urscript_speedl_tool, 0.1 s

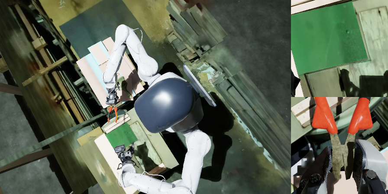R -268 1137 130, -2 67 -74, -100 0 2, 26. L -153 1072 -184, -24 70 68, 95 1 32, 112. Camera 1297, 0 99 17, 100 0 0

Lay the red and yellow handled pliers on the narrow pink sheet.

speedl(in_tool([-0.073, 0.095, -0.097, -0.48, -0.06, 0.42]), a=5) # right
rq_move(255) # right
speedl(in_tool([-0.003, -0.004, 0.003, 0.00, 0.00, 0.00]), a=5) # left
rq_move(17) # left
